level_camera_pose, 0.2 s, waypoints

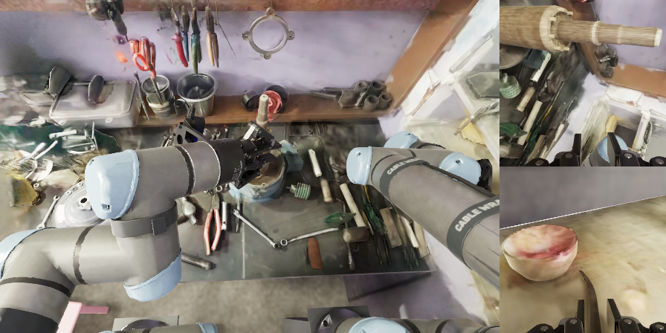R 614 601 219, 81 42 -40, -45 2 -90, 24. L 55 420 287, 70 50 51, 29 -85 44, 28. Camera 771, 2 86 51, 100 -2 0
R653650305581542460455502410024 L514605322570550551529415544028

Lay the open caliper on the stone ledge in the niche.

R652649306581542460455502410024
